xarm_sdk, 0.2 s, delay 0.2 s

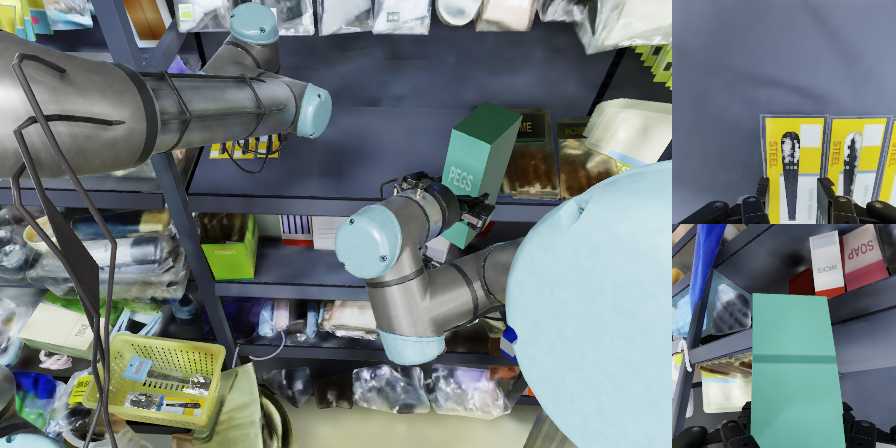R 446 -214 419, 71 -57 -41, 62 78 0, 67. L 720 143 320, 31 5 -95, -3 100 5, 42. Camera -112 -6 958, 67 0 -75, 0 -100 0
right.set_servo_cartesian([445.9, -213.7, 419.1, -179.6, 66.0, 141.9])
right.set_gripper_position(647)
left.set_servo_cartesian([720.0, 142.8, 319.5, 177.1, 18.2, -179.3])
left.set_gripper_position(410)

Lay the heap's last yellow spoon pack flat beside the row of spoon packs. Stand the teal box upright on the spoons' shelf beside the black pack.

right.set_servo_cartesian([589.7, -220.6, 422.3, -179.4, 66.8, 155.6])
right.set_gripper_position(256)
left.set_servo_cartesian([719.7, 143.1, 317.5, 177.1, 18.1, -179.3])
left.set_gripper_position(27)
